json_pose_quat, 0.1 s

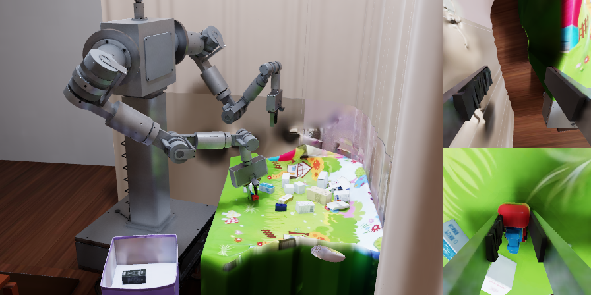R 446 32 26, 14 16 -98, -65 -73 -21, 27. L 407 534 218, 0 0 -100, 0 -100 0, 59. Camera 943 -1737 923, -32 88 -34, 94 34 0
{"right": {"position": [0.446, 0.032, 0.026], "rotation": [0.098, -0.929, 0.355, -0.036], "gripper": 0.027}, "left": {"position": [0.407, 0.534, 0.218], "rotation": [0.001, -1.000, 0.001, 0.002], "gripper": 0.059}}

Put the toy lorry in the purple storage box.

{"right": {"gripper": 0.024}, "left": {"gripper": 0.058}}
